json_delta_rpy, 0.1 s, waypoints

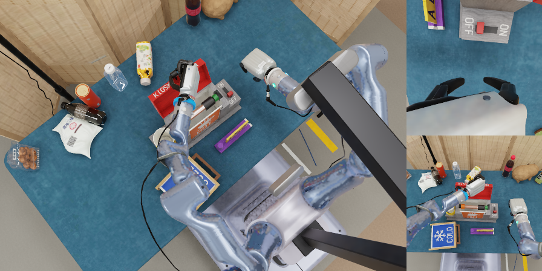R 447 -260 168, 0 0 -100, 100 5 0, 32, tips -2 74 130, 0 128 137, -11 89 83, -29 88 79, -49 93 78. L 601 -26 267, 81 17 -57, 20 -98 0, 23, tips 8 71 133, 10 118 139, 16 85 84, 33 86 78, 51 92 73. Camera 204 194 1292, 16 -15 -98, -66 -75 1

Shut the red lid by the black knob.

{"right": {"position": {"x": -0.4, "y": -0.1, "z": 0.0}, "rotation": {"roll": 0.0, "pitch": 0.0, "yaw": 0.1}, "grip": 0.29, "thumb": {"thumb_x": 0.0, "thumb_y": -0.6, "thumb_z": 0.1}, "index": {"index_x": 0.0, "index_y": 0.5, "index_z": 0.1}, "ring": {"ring_x": 0.0, "ring_y": 0.0, "ring_z": 0.1}}, "left": {"position": {"x": -1.5, "y": -1.3, "z": -1.3}, "rotation": {"roll": -0.3, "pitch": 0.3, "yaw": 0.1}, "grip": 0.12, "thumb": {"thumb_x": 0.0, "thumb_y": -1.0, "thumb_z": 0.3}, "ring": {"ring_x": 0.0, "ring_y": 0.0, "ring_z": 0.1}, "little": {"little_x": 0.0, "little_y": 0.0, "little_z": -0.1}}}
